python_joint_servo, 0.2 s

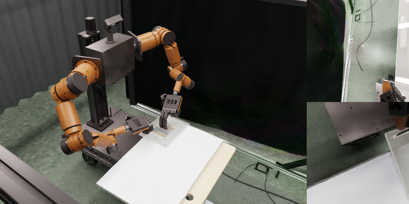R joints 127 -59 -8 79 -99 -54 -27, 277 -117 44, -13 26 -96, -89 -45 0, 34, tips -94 -77 145, -93 -111 149, -69 -127 146, -37 -90 42, -19 -109 34. L joints -96 -77 -83 99 -63 -59 -112, 339 156 32, -9 41 -91, 72 -61 -35, 151, tips -95 46 167, -185 204 102, -161 229 98, -37 91 43, -18 109 35. Camera 1210 -1358 1351, -46 68 -56, 83 56 0
right.servo_j([2.209, -1.035, -0.133, 1.373, -1.729, -0.943, -0.468])
right.gripper.move(0.034)
right.move_thumb(-0.094, -0.077, 0.145)
right.move_index(-0.093, -0.111, 0.149)
right.move_middle(-0.069, -0.127, 0.146)
right.move_ring(-0.037, -0.090, 0.042)
right.move_little(-0.019, -0.109, 0.034)
left.servo_j([-1.669, -1.351, -1.454, 1.721, -1.097, -1.026, -1.957])
left.gripper.move(0.151)
left.move_thumb(-0.095, 0.046, 0.167)
left.move_index(-0.185, 0.204, 0.102)
left.move_middle(-0.161, 0.229, 0.098)
left.move_ring(-0.037, 0.091, 0.043)
left.move_little(-0.018, 0.109, 0.035)

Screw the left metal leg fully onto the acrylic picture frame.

right.servo_j([2.206, -1.039, -0.132, 1.375, -1.727, -0.943, -0.474])
right.gripper.move(0.033)
right.move_thumb(-0.094, -0.078, 0.145)
right.move_index(-0.094, -0.112, 0.149)
right.move_ring(-0.037, -0.090, 0.043)
right.move_little(-0.019, -0.110, 0.034)
left.move_thumb(-0.094, 0.046, 0.167)
left.move_index(-0.185, 0.204, 0.101)
